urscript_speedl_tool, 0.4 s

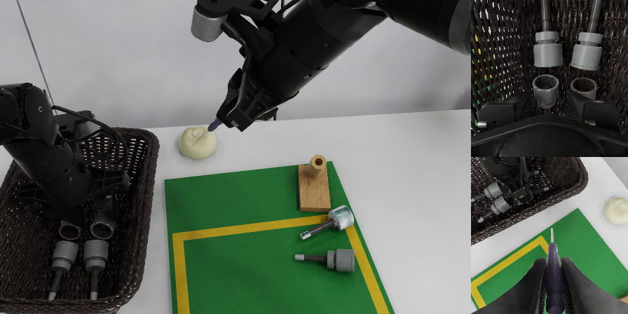R -3 331 402, -52 82 25, 43 0 90, 10. L -197 537 422, 19 97 14, -98 19 -1, 44. Camera 583, 0 71 71, 100 0 0

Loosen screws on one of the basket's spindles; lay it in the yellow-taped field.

speedl(in_tool([0.000, 0.000, 0.000, 0.00, 0.00, 0.00]), a=5) # right
rq_move(255) # right
speedl(in_tool([-0.001, 0.001, 0.006, 0.00, 0.00, 0.00]), a=5) # left
rq_move(142) # left
